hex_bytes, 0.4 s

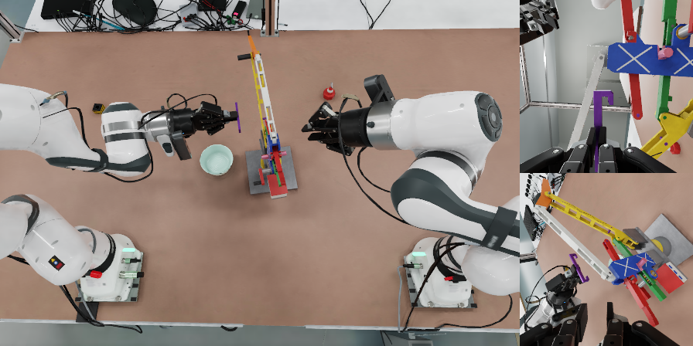R 101 631 357, -60 72 34, 56 69 -45, 26. L -94 754 484, 99 2 14, -1 100 -7, 8. Camera 1060, -2 93 38, 100 3 0

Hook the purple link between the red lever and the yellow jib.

800800800800800800B577548B997083478E71CFFD
